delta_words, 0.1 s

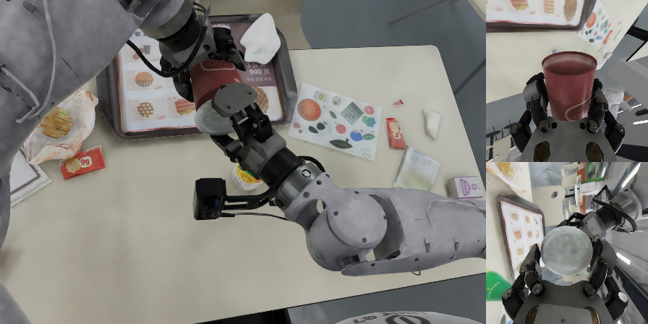R 60 543 244, -68 20 71, -1 -97 26, 98. L 61 574 318, 51 86 -6, 83 -47 31, 79. Camera 838, 17 94 29, 98 -18 0

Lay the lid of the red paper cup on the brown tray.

R right 3 up 3 near 13 tipaway 0 close 41 L left 1 down 1 away 1 tipaway 0 close 41
